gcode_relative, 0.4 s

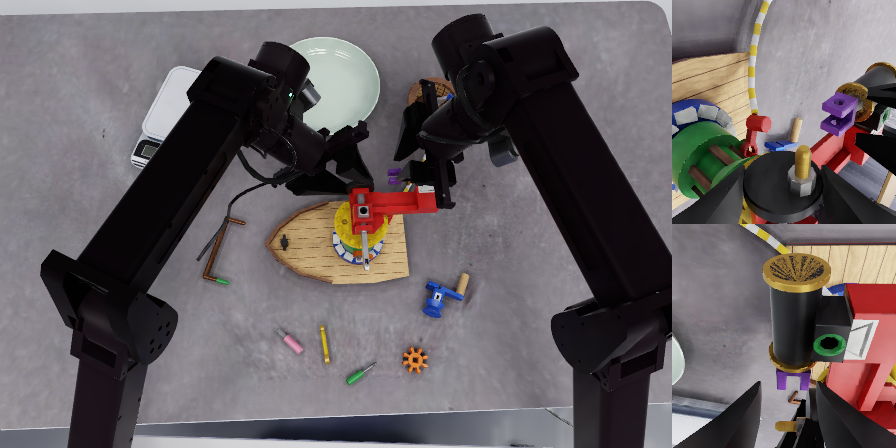R 430 -77 152, -2 42 -91, -100 -5 0, 30. L 411 -16 135, -19 -71 -68, 6 -70 71, 39. Camera 148 13 748, 32 0 -95, 0 -100 0

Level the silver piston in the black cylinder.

T1 G91 G1 X-0.1 Y-1.5 Z1.7 A-0.1 B0.2 C-0.3 S30.6
T2 G91 G1 X0.0 Y0.0 Z0.0 A0.0 B0.0 C0.0 S0.0
